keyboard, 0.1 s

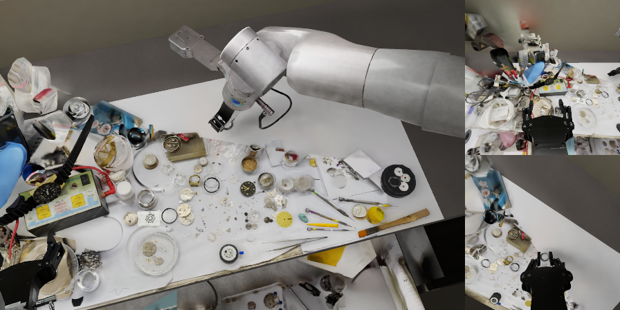R -13 796 422, -18 97 16, 68 1 73, 23. L -303 687 146, -27 58 77, 95 2 32, 70. Camera 847, 0 92 40, 100 0 0

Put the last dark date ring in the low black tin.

R> r1 x23
